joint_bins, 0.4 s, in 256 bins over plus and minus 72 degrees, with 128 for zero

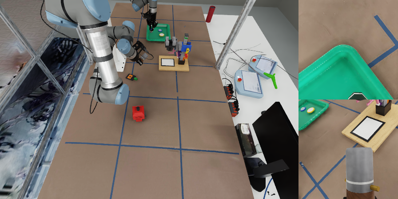R joints 19 -63 130 -260 266 -139, 284 -195 192, 22 51 -83, 70 -68 -23, 37. L joints -39 -85 -113 -115 -120 61, 346 426 93, -5 -9 -100, -82 58 -1, 30. Camera 410 -1103 1005, -3 57 -82, 100 6 1

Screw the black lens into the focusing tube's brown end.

127 143 119 144 140 161 0 122 126 142 73 109 66 1
